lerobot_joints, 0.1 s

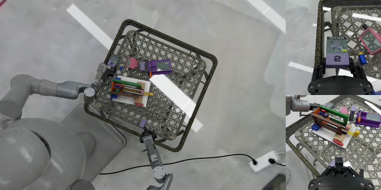R joints 29 89 -55 -107 59 -2 38, 389 -233 183, 39 76 -51, 90 -44 2, 0. L joints -26 28 67 -91 -64 -1 70, 507 179 20, 82 28 -50, 32 -95 0, 50. Camera 414 -191 1491, 7 7 -99, 71 -70 0
{"right_j1.pos": 29.0, "right_j2.pos": 89.0, "right_j3.pos": -55.4, "right_j4.pos": -106.8, "right_j5.pos": 59.0, "right_j6.pos": -1.6, "right_j7.pos": 38.0, "right_grip.pos": 0, "left_j1.pos": -25.8, "left_j2.pos": 28.4, "left_j3.pos": 66.6, "left_j4.pos": -91.3, "left_j5.pos": -64.2, "left_j6.pos": -1.3, "left_j7.pos": 69.7, "left_grip.pos": 72}

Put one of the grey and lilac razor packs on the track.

{"right_j1.pos": 30.5, "right_j2.pos": 86.9, "right_j3.pos": -54.2, "right_j4.pos": -106.7, "right_j5.pos": 55.9, "right_j6.pos": 1.7, "right_j7.pos": 39.7, "right_grip.pos": 53, "left_j1.pos": -26.1, "left_j2.pos": 29.9, "left_j3.pos": 66.2, "left_j4.pos": -94.4, "left_j5.pos": -65.0, "left_j6.pos": 0.5, "left_j7.pos": 70.3, "left_grip.pos": 10}
